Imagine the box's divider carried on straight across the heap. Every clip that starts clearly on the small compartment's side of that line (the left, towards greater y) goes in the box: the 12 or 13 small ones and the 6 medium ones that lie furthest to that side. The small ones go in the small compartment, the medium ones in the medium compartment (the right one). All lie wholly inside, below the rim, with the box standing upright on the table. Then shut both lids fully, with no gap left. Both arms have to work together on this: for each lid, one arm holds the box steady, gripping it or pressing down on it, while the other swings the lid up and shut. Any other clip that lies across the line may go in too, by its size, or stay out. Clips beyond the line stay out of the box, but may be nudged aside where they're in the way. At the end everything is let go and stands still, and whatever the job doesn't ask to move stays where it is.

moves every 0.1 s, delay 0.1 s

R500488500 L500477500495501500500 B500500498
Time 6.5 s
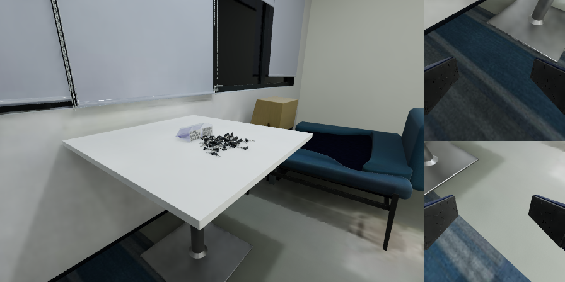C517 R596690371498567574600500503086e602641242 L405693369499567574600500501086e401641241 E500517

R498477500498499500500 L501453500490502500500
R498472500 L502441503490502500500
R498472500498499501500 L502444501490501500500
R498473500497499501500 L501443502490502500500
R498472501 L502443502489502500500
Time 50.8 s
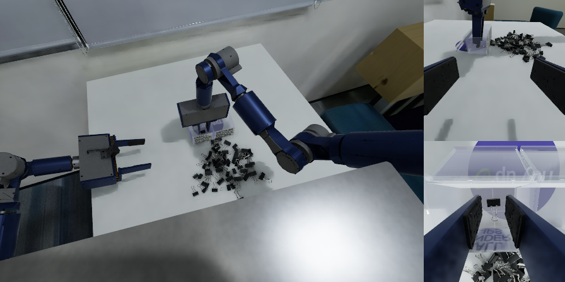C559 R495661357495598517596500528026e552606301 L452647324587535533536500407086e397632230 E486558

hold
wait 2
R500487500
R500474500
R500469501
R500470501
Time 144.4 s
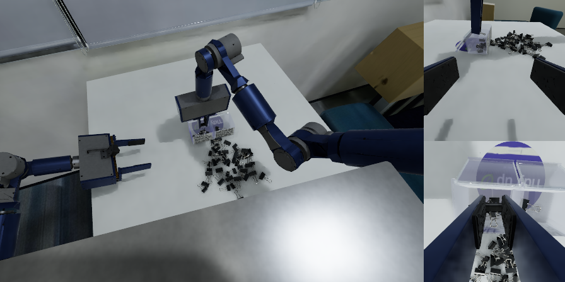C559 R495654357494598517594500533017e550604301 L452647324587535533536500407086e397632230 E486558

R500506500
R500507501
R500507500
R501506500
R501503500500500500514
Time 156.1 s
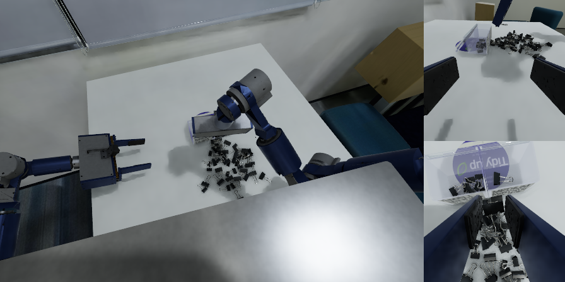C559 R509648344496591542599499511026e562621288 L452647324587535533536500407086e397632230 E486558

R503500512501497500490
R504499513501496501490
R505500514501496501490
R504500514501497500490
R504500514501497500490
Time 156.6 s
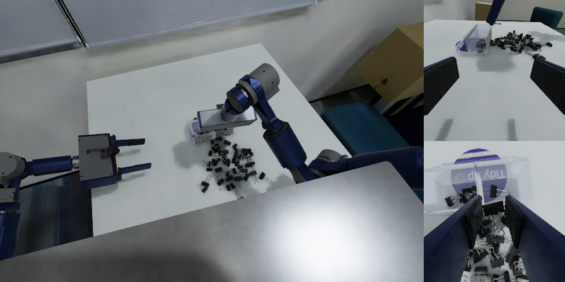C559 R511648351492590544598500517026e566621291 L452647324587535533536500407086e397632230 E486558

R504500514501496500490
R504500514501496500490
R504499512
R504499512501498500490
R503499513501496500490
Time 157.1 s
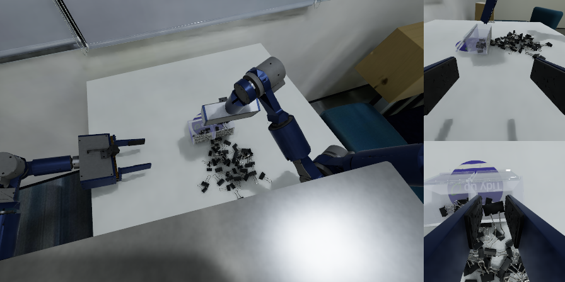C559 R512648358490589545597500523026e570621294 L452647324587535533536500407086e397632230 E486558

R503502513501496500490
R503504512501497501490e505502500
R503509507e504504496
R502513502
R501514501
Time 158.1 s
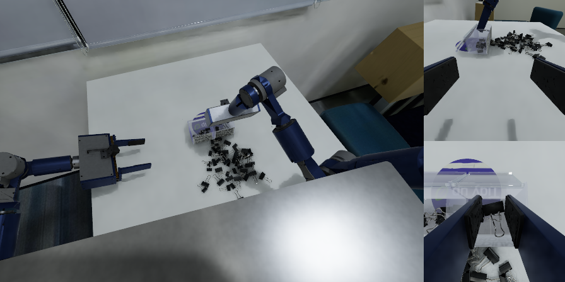C559 R514657364486588545596500529026e574624292 L452647324587535533536500407086e397632230 E486558

R501506500
R501506500
R500503500500500499514
R500501500500500499507
hold
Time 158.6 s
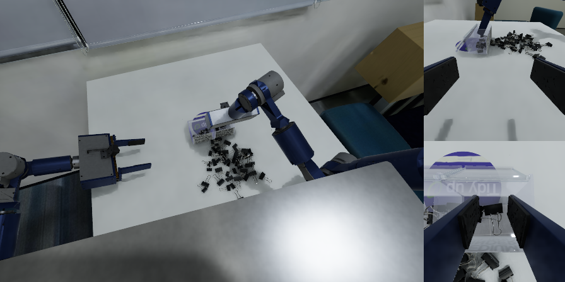C559 R514660364487588545596499529033e575624291 L452647324587535533536500407086e397632230 E486558

hold
hold
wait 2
R500487500
R500475500
R499470501
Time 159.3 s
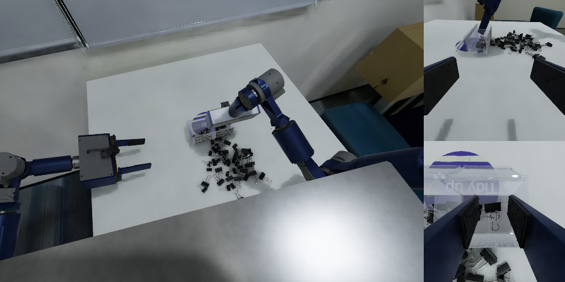C559 R515657363488589545596499528033e574623292 L452647324587535533536500407086e397632230 E486558

R499471500
R499482500
R500495500
hold
hold
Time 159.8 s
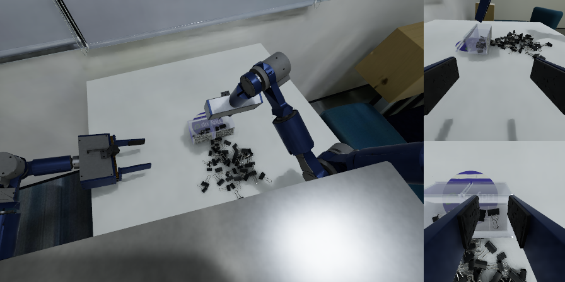C559 R514647364488588546596499528033e571620296 L452647324587535533536500407086e397632230 E486558

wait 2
R498500494499502500504
R497500489498505500500
R496500486497505500500
R496501486497505499500
R496501486497505499500
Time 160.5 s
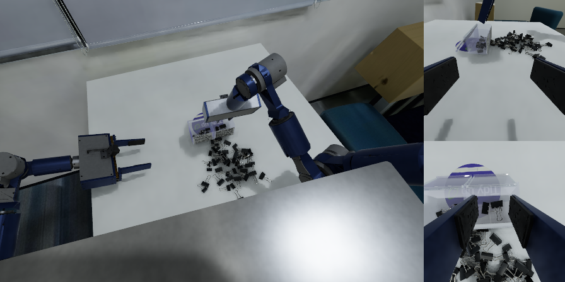C559 R513648359490590543597500522036e568620294 L452647324587535533536500407086e397632230 E486558

R496500488497504499500
R496500488497505500500
R496501486497505500500
R496501486497505500500
R496501486497505500500
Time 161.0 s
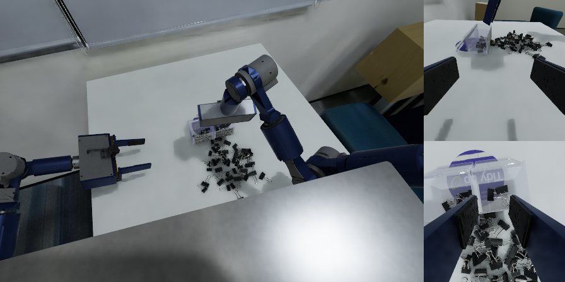C559 R511648353495592539599500513036e563619292 L452647324587535533536500407086e397632230 E486558

R496500486497505499500
R496500488497505499500
R496500488498505500500
R497501487498505500500
R496502486497505500500
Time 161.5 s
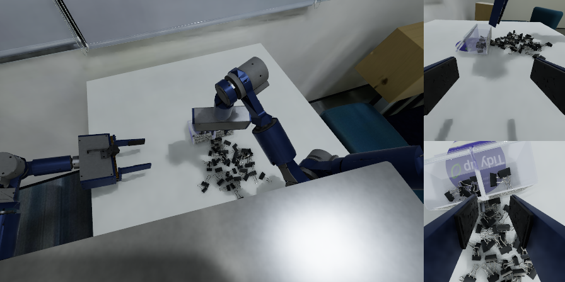C559 R509649346499594535600500504036e558619289 L452647324587535533536500407086e397632230 E486558

R496502487497505500500
R496503487497505500500
R496504487497505500500
R496504486497505500500
R496504486496505500500
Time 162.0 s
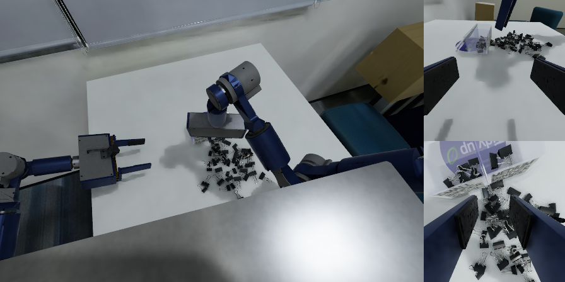C559 R507651339502596529600500494036e554618286 L452647324587535533536500407086e397632230 E486558

R496504487496505501500
R497504488497505501500
R497504488498505500500
R497504487497505500500
R496504487497505501500
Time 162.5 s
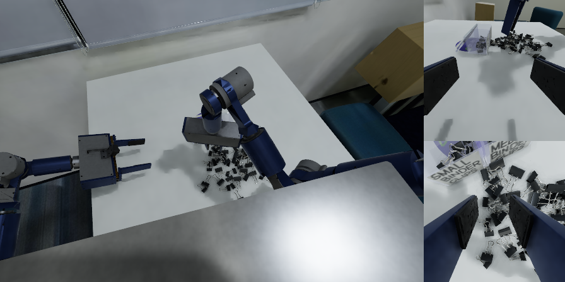C559 R506653332504597524599500485036e551618282 L452647324587535533536500407086e397632230 E486558

R496504487497505501500
R496504486497505500500
R497504488497505500500
R497504488497505501500
R496504487497505501500
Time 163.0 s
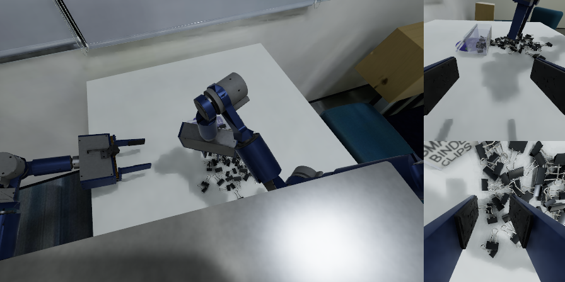C559 R504655325505598518597500475036e549618278 L452647324587535533536500407086e397632230 E486558

R496504486497505501500
R496504486497505501500
R496504486497505501500
R497503488497505501500
R497504489497505501500
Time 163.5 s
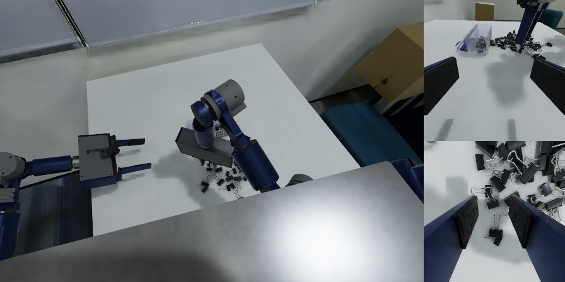C559 R502657318504599512594500466036e547618273 L452647324587535533536500407086e397632230 E486558

R497504488498504501500
R497504488498504501500
R497503490498504501500
R497502491498504501500
R498502492498503500500
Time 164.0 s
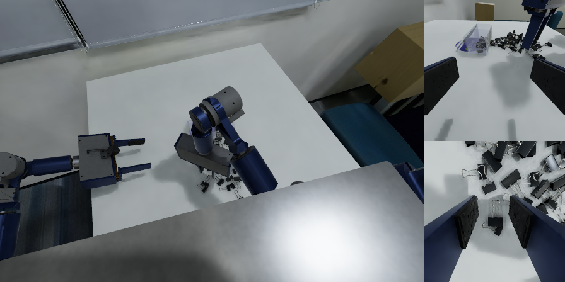C559 R500660312504600507591500459036e546618269 L452647324587535533536500407086e397632230 E486558

R498502493498503500500
R498502494499503501500
R498502494
R499502495499502501500
R499501496
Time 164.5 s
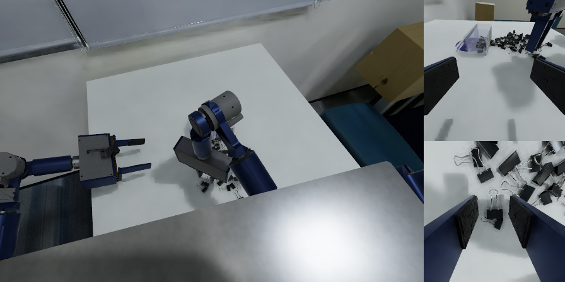C559 R499661309503600505589500455036e545618267 L452647324587535533536500407086e397632230 E486558

R498501496499502500500
R498501496
R499501496499501501500
R499501496499502501500
R499501496
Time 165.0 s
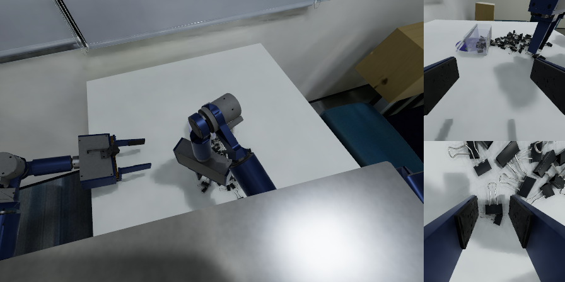C559 R499662307502600503588500452036e545619265 L452647324587535533536500407086e397632230 E486558

R499501496499501500500
R499501496499502500500
R499501496499502501500
R499501496
R499501496499502500500
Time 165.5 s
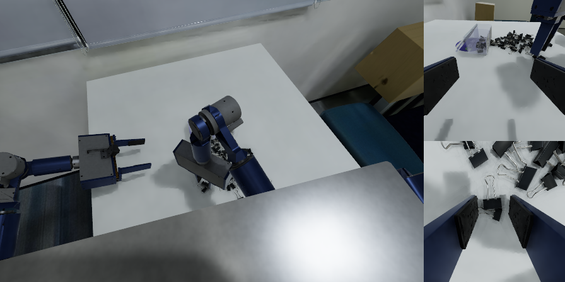C559 R498662305501600501586500449036e545619264 L452647324587535533536500407086e397632230 E486558

R499501497
hold
hold
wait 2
R500501501
R501502503
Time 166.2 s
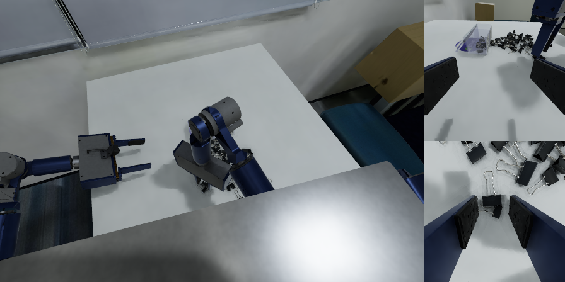C559 R498662304501600501585500448036e544619263 L452647324587535533536500407086e397632230 E486558

R502502504
R501501503
R501502503
R501503503
R501503503500499500500
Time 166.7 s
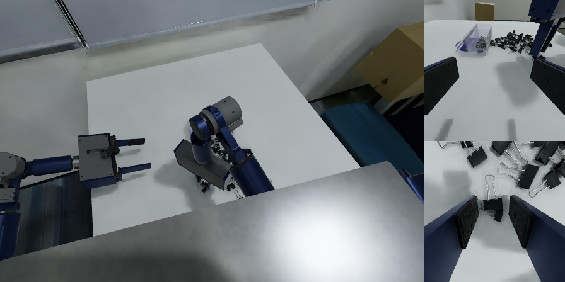C559 R498663305501600501585500447036e545619263 L452647324587535533536500407086e397632230 E486558

R501502502
R501503501
R501504501
R500504500
R500503500
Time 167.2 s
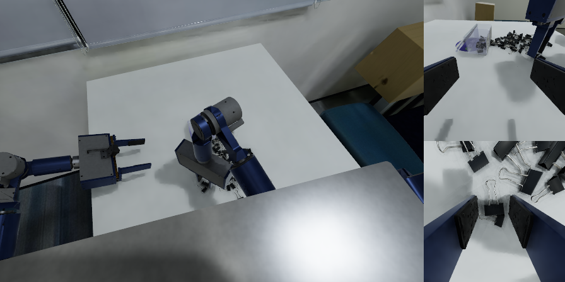C559 R499665306501600501585500448036e545619264 L452647324587535533536500407086e397632230 E486558

R500503500
R500504500
R500504500
R500503500
hold
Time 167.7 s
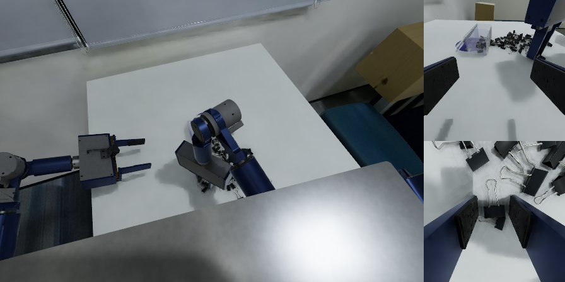C559 R498666306501600501586500448036e546620263 L452647324587535533536500407086e397632230 E486558

hold
hold
hold
R500500500500500500478
R500500500500500500478
R500500500500500500490
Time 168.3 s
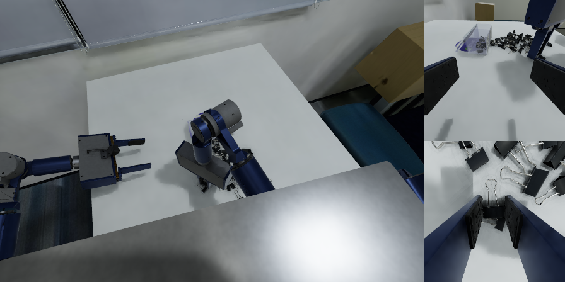C559 R498667306501600501586500448024e546620263 L452647324587535533536500407086e397632230 E486558

R500500500500500500490
R500500500500500500490
R500493501
R501486501
R502477509
R504471517
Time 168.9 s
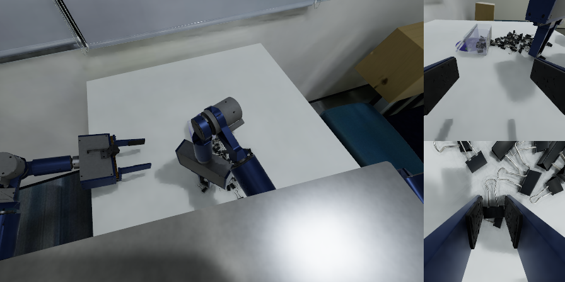C559 R499663307501600500586499448024e545619265 L452647324587535533536500407086e397632230 E486558

R505467523
R506465525
R503479515
R500494504
hold
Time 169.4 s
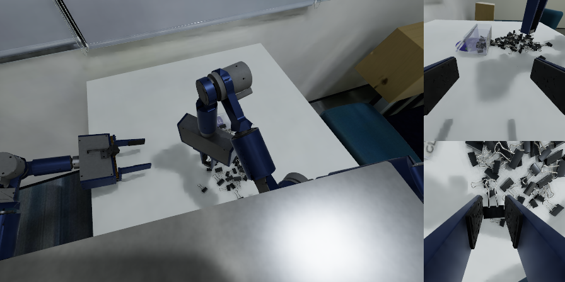C559 R501650316501600501585500448024e541613275 L452647324587535533536500407086e397632230 E486558

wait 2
R502499506500497500490
R503499511500493500490
R504500514500493500490
R504500513500493500490
R504500513500493500490
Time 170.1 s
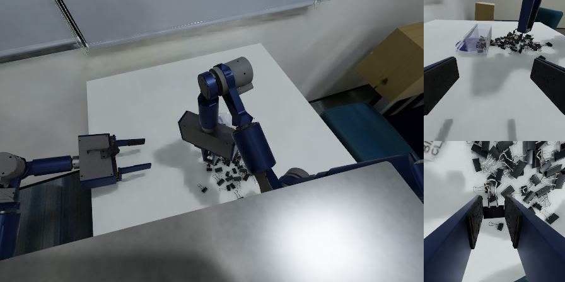C559 R502650320501600500590499456024e542613278 L452647324587535533536500407086e397632230 E486558

R505500514500493500490
R505500514500493500490
R504499513500493500490
R504499513500493500490
R504500514500493500490
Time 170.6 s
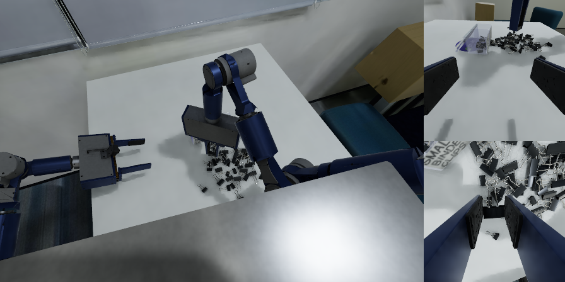C559 R505649327501600500595499469024e544612284 L452647324587535533536500407086e397632230 E486558

R505500514500493500490
R505500513500494500490
R504500513500494500490
R504499514500493500490
R504499514500492500490
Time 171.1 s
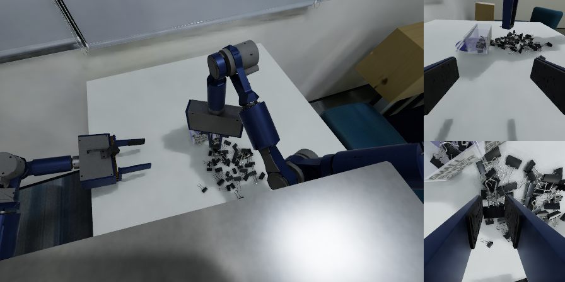C559 R507649334501600500598499481024e546610290 L452647324587535533536500407086e397632230 E486558

R504500513501493500490
R505500513501494500490
R505500514500493500490
R504500514500493500490
R504499513500493500490
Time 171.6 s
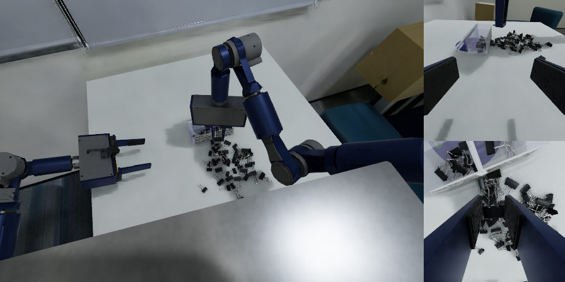C559 R509649341501600501600499495024e549609295 L452647324587535533536500407086e397632230 E486558

R504499513500493500490
R505500514500493500490
R505500514500493500490
R504500513500493500490
R504500513500493500490
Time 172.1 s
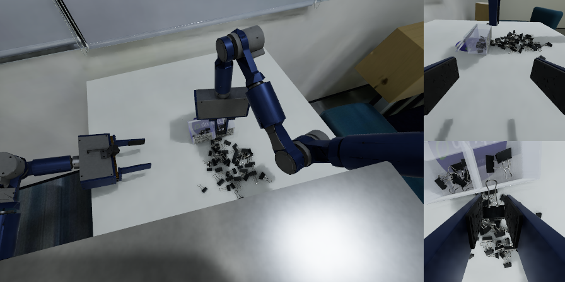C559 R511649348501600501600499509024e551606301 L452647324587535533536500407086e397632230 E486558

R505499513500493500490
R505499514500493500490
R504500513500494500490
R504500513500494500490
R504500513500493500490
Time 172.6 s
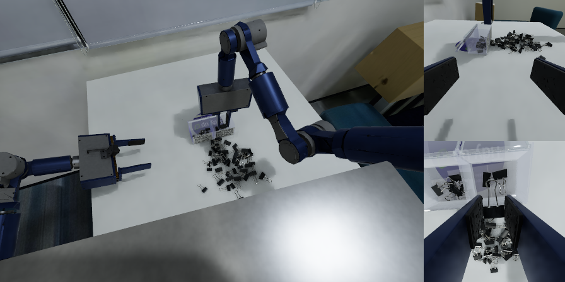C559 R513649354501600500598499522024e554604305 L452647324587535533536500407086e397632230 E486558

R504504511500494500490
R503509508500496500490
R501512504
R500513501
R500514499
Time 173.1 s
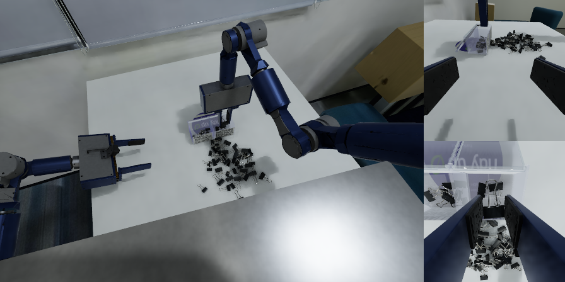C559 R515653359500600501596499529024e556603308 L452647324587535533536500407086e397632230 E486558

R501514500
R501511500
R500508500
R500506500
R500506500
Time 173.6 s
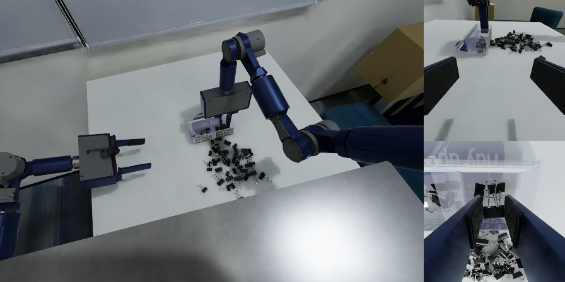C559 R515659359500600501596500529024e556605306 L452647324587535533536500407086e397632230 E486558

R500503500500500500514
R500501500500500500507
hold
hold
hold
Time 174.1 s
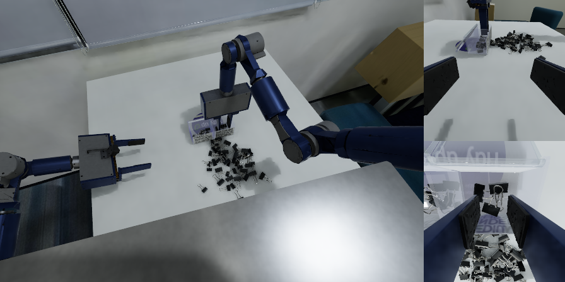C559 R515660359500600501596500529031e556605306 L452647324587535533536500407086e397632230 E486558

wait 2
R500489500
R500479500
R500475501
R500475500
R500485500
